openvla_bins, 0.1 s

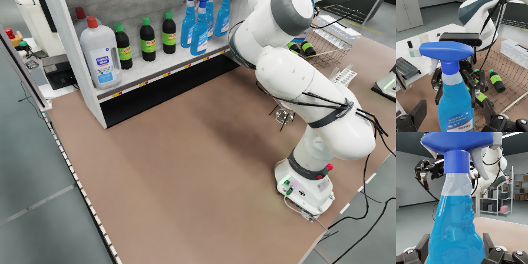R 526 -573 1081, -21 72 -66, -97 -21 8, 77. L 533 -581 981, 6 -31 95, 99 15 -1, 80. Camera 768, 9 -66 -75

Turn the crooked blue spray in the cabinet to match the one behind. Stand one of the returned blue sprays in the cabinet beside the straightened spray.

128 128 128 128 128 128 107 128 126 133 127 127 125 232
